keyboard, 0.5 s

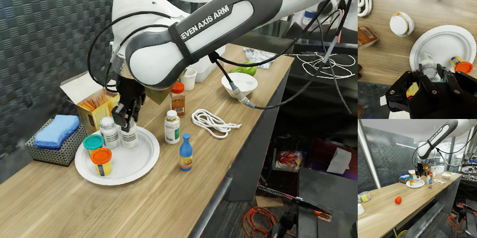R -129 451 548, -16 99 7, -36 1 -93, 39. Camera 531, 0 62 78, 100 0 0

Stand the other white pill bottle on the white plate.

> f1 z23
